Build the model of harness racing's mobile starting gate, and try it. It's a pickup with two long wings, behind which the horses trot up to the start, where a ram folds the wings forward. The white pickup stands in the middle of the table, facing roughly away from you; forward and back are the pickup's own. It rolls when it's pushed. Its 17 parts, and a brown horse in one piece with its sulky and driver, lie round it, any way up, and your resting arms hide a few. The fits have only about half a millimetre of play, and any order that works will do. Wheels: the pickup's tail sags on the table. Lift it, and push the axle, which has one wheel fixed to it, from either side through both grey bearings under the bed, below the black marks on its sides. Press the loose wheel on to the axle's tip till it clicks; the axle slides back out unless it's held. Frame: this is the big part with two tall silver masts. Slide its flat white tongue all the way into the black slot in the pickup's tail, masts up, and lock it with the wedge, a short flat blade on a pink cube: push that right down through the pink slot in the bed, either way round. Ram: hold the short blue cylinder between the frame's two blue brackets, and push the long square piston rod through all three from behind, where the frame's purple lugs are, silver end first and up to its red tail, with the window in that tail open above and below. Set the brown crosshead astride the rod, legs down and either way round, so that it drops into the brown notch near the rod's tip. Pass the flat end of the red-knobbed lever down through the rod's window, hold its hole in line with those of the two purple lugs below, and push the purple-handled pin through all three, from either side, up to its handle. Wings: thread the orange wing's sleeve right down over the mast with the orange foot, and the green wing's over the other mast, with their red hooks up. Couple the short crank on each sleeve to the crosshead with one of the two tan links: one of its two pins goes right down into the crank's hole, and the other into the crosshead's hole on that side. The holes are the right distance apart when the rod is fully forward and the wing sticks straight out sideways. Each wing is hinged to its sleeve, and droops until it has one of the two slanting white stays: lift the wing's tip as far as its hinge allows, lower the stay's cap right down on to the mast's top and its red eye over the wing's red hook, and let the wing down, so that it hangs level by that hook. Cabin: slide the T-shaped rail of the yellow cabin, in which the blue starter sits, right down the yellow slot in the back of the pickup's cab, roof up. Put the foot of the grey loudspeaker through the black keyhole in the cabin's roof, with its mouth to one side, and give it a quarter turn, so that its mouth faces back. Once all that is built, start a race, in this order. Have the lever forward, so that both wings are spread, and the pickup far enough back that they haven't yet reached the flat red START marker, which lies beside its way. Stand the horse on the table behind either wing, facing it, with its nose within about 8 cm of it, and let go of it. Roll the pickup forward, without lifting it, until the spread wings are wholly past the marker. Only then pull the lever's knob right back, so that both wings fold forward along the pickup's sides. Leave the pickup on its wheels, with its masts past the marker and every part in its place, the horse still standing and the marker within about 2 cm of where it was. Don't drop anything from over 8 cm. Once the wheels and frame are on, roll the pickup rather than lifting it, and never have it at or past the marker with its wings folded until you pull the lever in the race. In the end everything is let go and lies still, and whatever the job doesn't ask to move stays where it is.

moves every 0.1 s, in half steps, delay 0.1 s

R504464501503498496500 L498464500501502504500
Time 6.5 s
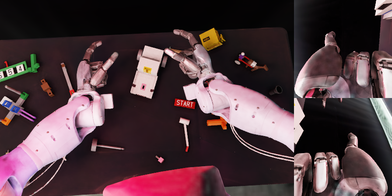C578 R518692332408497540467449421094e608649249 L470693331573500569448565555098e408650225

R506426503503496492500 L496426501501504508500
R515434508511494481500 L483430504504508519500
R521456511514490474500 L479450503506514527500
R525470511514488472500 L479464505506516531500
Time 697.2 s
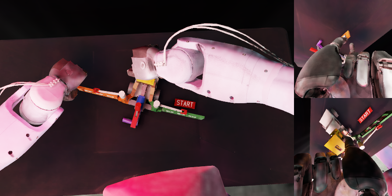C578 R502686315505593536597503478054e582602265 L443704304480598510519494598016e395629216

R498506498
R496508497
R496506497500498500490
R498506500
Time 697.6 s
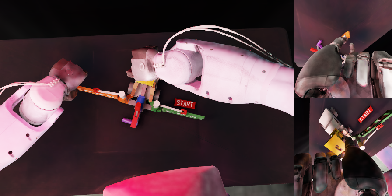C578 R501687314505593536597503478054e582602265 L443704304480598510519494598016e395629216

R498508500
R498508498500498502490
R498508498
R498506498
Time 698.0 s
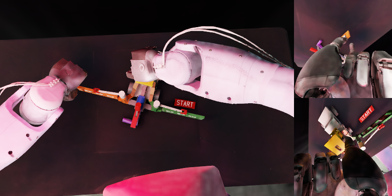C578 R501688314504593536598504479054e581603265 L443704304480598510519494598016e395629216

Re492494499
hold
hold
hold
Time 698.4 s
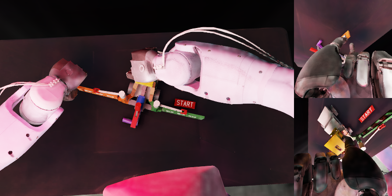C578 R501689314504593536598504479054e581602265 L443704304480598510519494598016e395629216

hold
R500504502
R500506502500498498490
R500506502
R500504500
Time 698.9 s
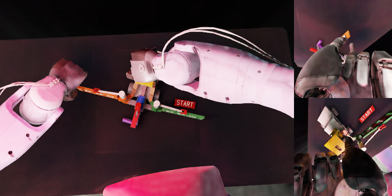C578 R501690314504593536598503480054e580603266 L443704304480598510519494598016e395629216

R500506500
R500506500
R500504500
R500504500
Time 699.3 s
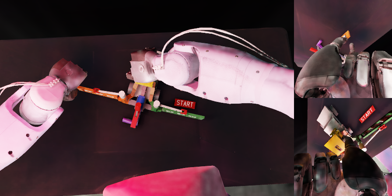C578 R501691314504593536598503480054e580603266 L443704304480598510519494598016e395629216

R500504500
R500504500
R500504502
R500504502
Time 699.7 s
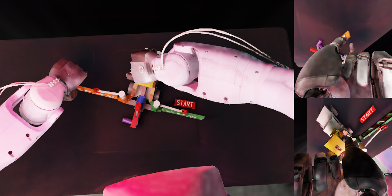C578 R501691314504593536598503480054e580604266 L443704304480598510519494598016e395629216

R502506500
R502508500
R500508500
R500506500
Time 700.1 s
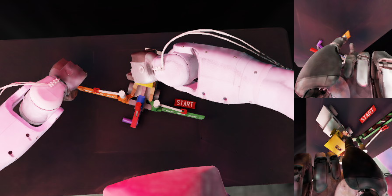C578 R501693314504593536598503480054e579604266 L443704304480598510519494598016e395629216

R500506500
R500508500
R500508500
R500506502
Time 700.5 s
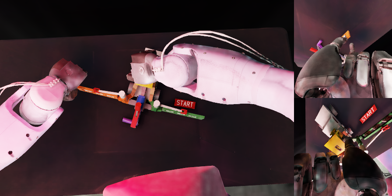C578 R501694314504593536598503480054e579605266 L443704304480598510519494598016e395629216

R500506502
R500508500
R500508500
R500508500
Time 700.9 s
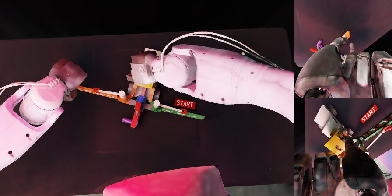C578 R501696314504593536598503480054e579606267 L443704304480598510519494598016e395629216

R500508500
R500506500
R500506500
R500508502
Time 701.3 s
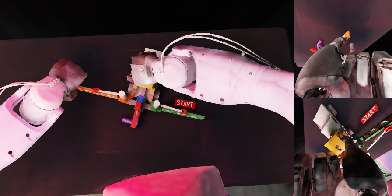C578 R501697314504593536598503480054e578607267 L443704304480598510519494598016e395629216

R500506502
R500504500
hold
R500502500
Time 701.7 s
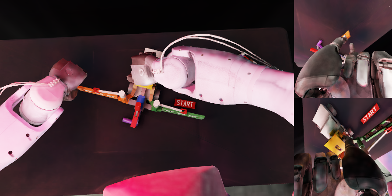C578 R500698314504593536598503480054e578607267 L443704304480598510519494598016e395629216

R500504500
R500504500
R500500500
hold
R500498500
